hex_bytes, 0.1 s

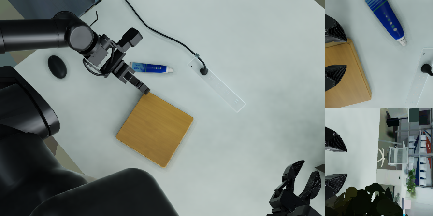R 426 756 13, 63 26 73, 76 -2 -65, 41. L -73 877 311, 49 85 -18, 59 -48 -65, 43. Camera 957, 0 97 26, 100 0 0

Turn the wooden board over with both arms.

8018048008008008009C77DC8058127DA81277E98A
